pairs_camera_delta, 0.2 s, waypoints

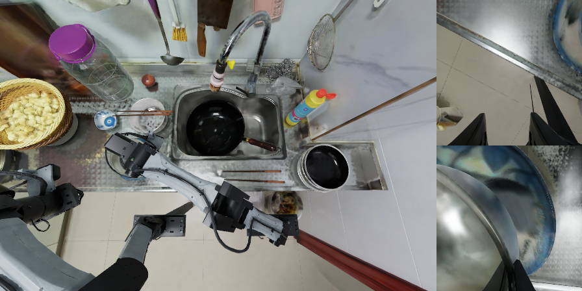R -282 63 621, -39 15 91, 88 34 32, 5. L -442 156 482, -22 12 97, 87 -42 25, 32. Camera 704, 1 -25 -97

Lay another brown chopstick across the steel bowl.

R: position x=-1 y=-1 z=+13 rotation rx=+0.7 ry=+1.1 rz=-0.4 grip=-5 | L: grip=+2
